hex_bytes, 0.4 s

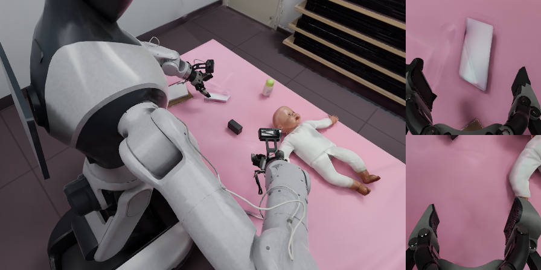R 229 730 434, 2 67 74, 100 -1 -2, 90. L 38 821 900, 75 66 5, -4 12 -99, 104. Camera 900, 0 81 59, 100 0 0

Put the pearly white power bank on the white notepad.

8008008007FE80280841691882B9167257D38B8262
